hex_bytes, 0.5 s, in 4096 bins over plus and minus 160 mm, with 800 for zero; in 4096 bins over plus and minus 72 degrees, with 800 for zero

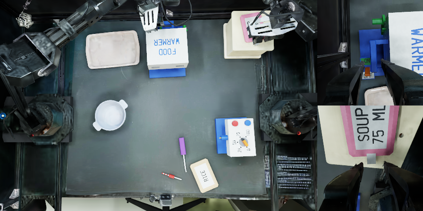R 338 728 284, 1 100 -1, 99 -1 17, 32. L -8 723 357, 45 89 3, 6 1 -100, 25. Camera 871, -2 100 7, 100 2 0

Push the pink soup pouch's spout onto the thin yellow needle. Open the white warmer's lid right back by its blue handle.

81C8068A08008008047DF8007F19158008008009EF
